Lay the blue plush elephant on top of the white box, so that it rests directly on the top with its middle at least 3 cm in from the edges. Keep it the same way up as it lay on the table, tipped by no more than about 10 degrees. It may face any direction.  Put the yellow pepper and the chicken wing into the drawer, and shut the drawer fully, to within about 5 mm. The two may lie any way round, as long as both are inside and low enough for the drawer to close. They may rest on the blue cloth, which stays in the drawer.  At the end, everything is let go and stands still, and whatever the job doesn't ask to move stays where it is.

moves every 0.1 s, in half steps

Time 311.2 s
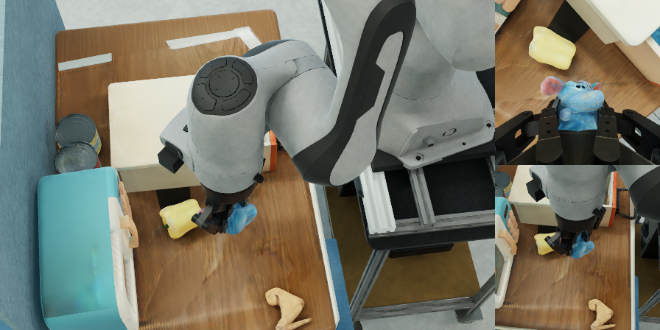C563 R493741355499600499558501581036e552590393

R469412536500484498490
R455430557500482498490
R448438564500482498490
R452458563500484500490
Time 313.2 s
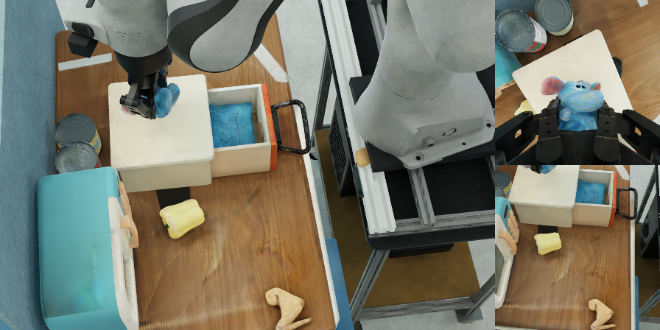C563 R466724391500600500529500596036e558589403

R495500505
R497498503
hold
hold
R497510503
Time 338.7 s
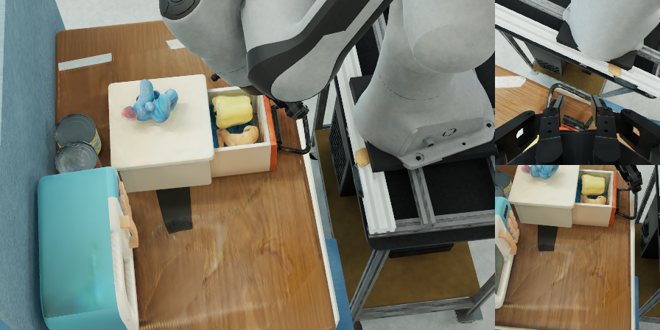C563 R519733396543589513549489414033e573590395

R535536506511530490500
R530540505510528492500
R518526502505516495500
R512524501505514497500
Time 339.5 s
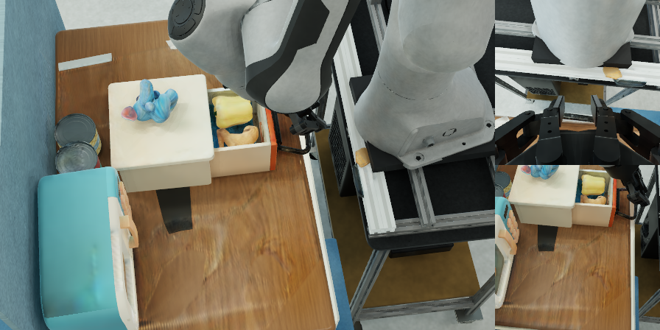C563 R527745398553584509523496403033e554589396

R504512501504508499500
R506514501502508499500
R504516501502508499500
R504514501504508499500
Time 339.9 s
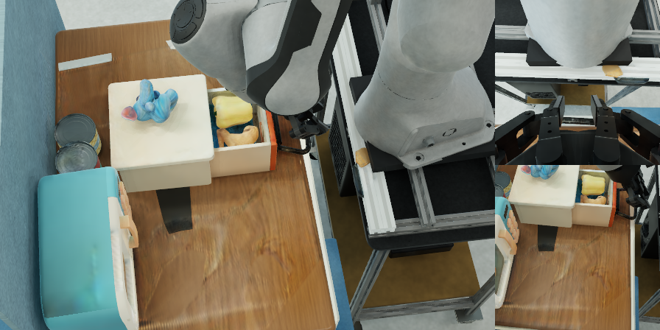C563 R528747398555583508517498402033e549590397

R504514501504506499500
R502508500
hold
hold
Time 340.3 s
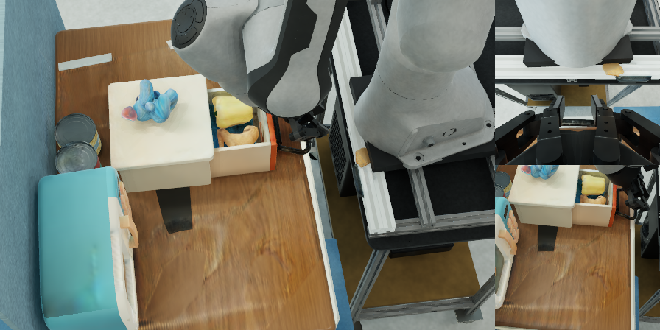C563 R529749398555583508515500401033e546590398

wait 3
R488500499
R478500497500500502500
R464500496499502504500
R462502495499502506500
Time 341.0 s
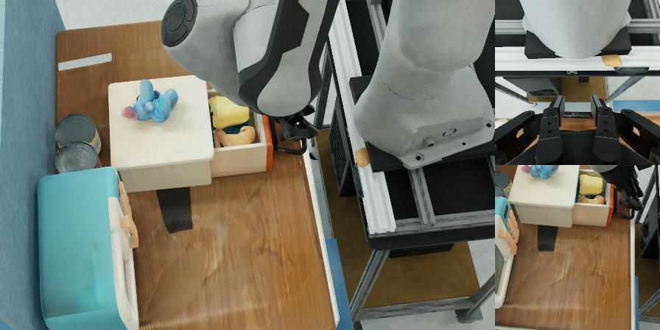C563 R524749397553584508514500401033e544591398

R454504493498500508500
R452504493499500506500
R452506493499500506500
R452508493499500506500
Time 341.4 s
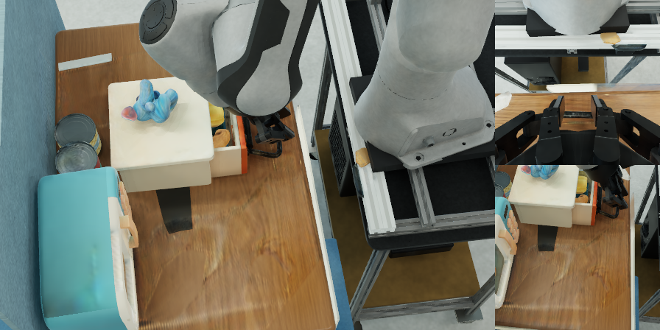C563 R514749396549587507514500401033e541591399

R456508494499500506500
R460508495499500506500
R470506495
R478506497499500504500
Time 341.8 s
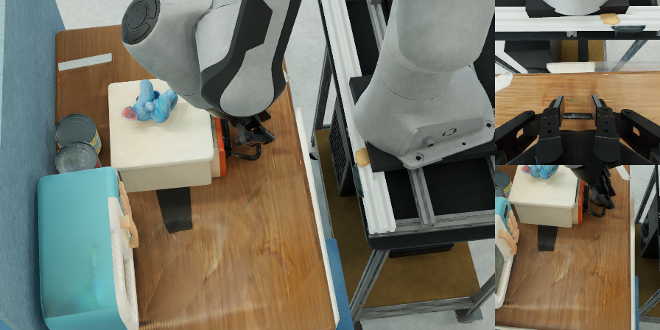C563 R507750395546588507514500401033e537592400

R480504497
R480504497499500504500
R482504498
R486504497
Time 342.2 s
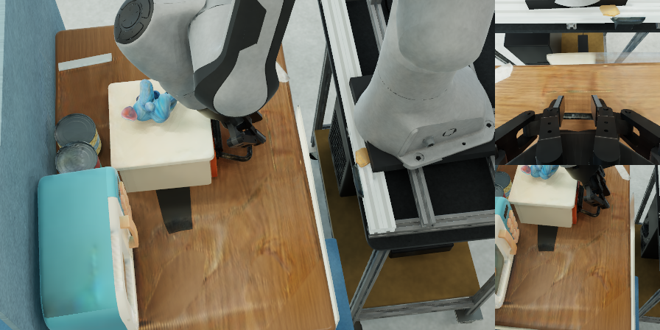C563 R504750394545589506514500401033e536593401

R484504496500500502500
R484502496
R488502497
R494502499
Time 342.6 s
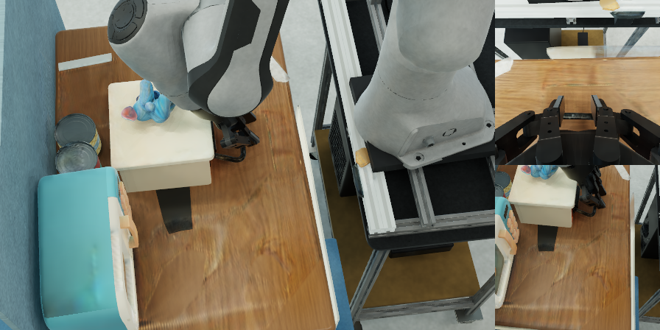C563 R501750394544589506514500401033e535593401

R498502500
R498502500
R498502500
R498502500
R498502500
R496502499
R496502499
R496502499
R496502499
R496502499
R496502499
R498502500
R508484500
R518464502
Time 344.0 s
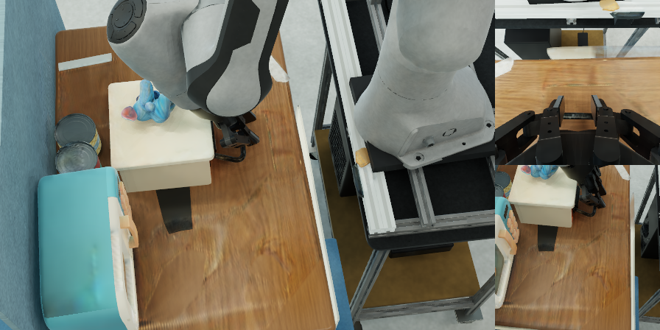C563 R501749394544589506514500401033e535593401

R514422501500500502527
R500398498500500502527
R491386494500500500540
R493390494499500498540
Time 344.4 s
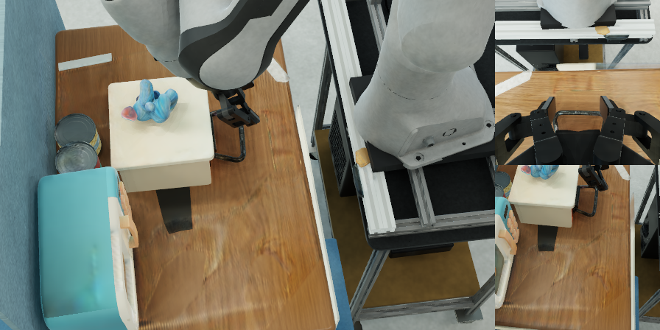C563 R501730394543590507514501401054e559589396

R499438498499500498531
R504482499498500500522
R508512500499500498513
R504504499
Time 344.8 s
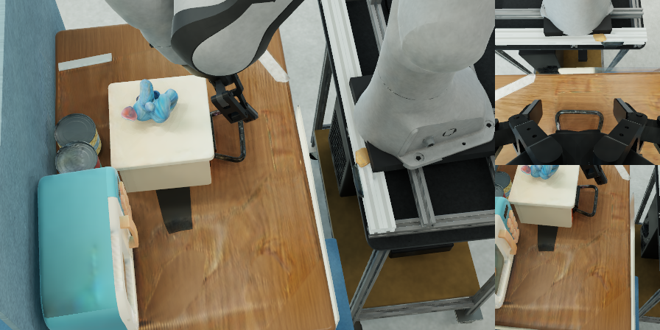C563 R501723394543590506514500401085e565589395

R500496498
R504498499
hold
hold
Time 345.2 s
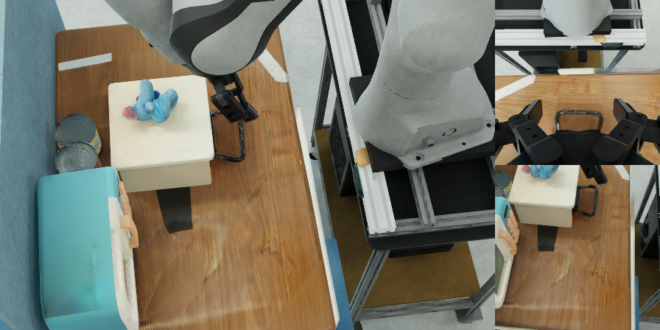C563 R501723394544590506514500401085e565589395

hold
hold
hold
hold
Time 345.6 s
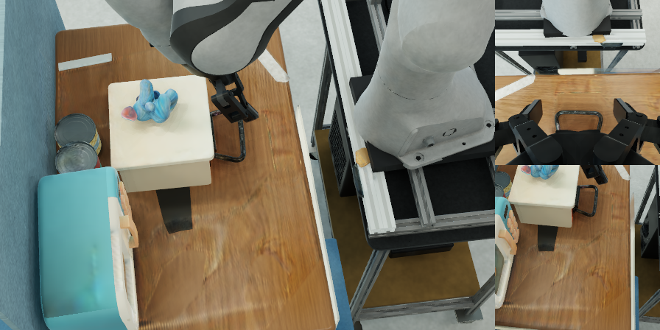C563 R501723394544590506514500401085e566589395

hold
hold
hold
hold
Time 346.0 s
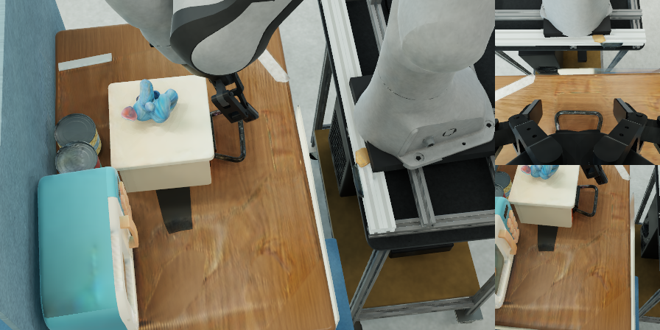C563 R501723394544590506514500401085e566589395

hold
hold
hold
hold
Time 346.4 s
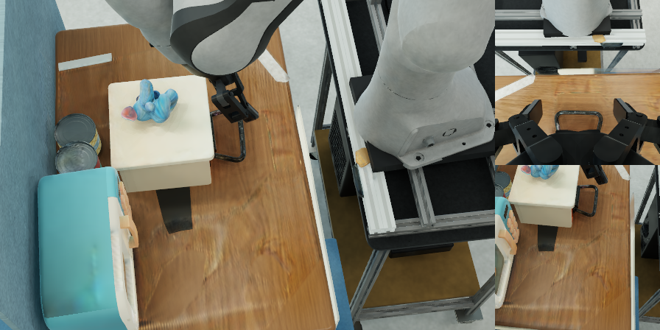C563 R501723394544590506514500401085e566589395

done
